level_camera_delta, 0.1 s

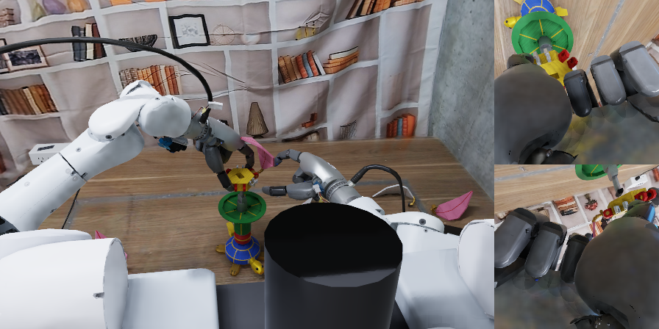R 54 541 681, -75 58 32, -30 14 -95, 66, tips -40 -136 230, -38 -213 230, -7 -148 128, 12 -151 122, 32 -151 116. L -28 556 706, 5 100 -4, 41 2 91, 59, tips -48 136 234, -50 208 233, -12 147 136, 10 150 133, 29 151 125. Camera 813, 0 59 81, 100 0 0

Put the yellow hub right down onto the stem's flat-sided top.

R483481487502495505501t500499500i500500500 L500502498500500500457t500500500i500500500r500500500
